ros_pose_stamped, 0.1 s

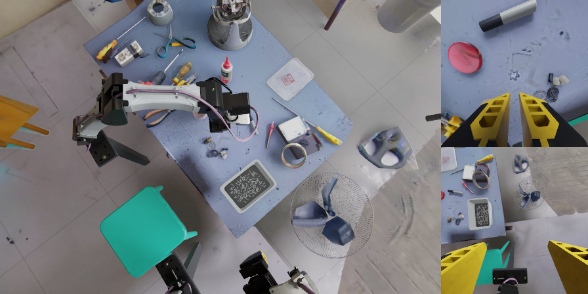R 278 -356 304, 47 0 -88, 0 -100 0, 94. L 423 74 68, 10 -5 -99, -49 -87 0, 13. Camera 279 -132 903, 11 16 -98, 83 -56 0
right_pose: {position: {x: 0.2775, y: -0.3562, z: 0.3041}, orientation: {x: 0.970, y: -0.001, z: 0.241, w: 0.002}}
right_gripper: {position: 0.0944}
left_pose: {position: {x: 0.4229, y: 0.0742, z: 0.0676}, orientation: {x: 0.965, y: -0.254, z: 0.057, w: 0.013}}
left_gripper: {position: 0.0129}

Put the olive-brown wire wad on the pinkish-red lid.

left_pose: {position: {x: 0.4085, y: 0.0660, z: 0.0797}, orientation: {x: 0.964, y: -0.258, z: 0.061, w: 0.015}}
left_gripper: {position: 0.0300}
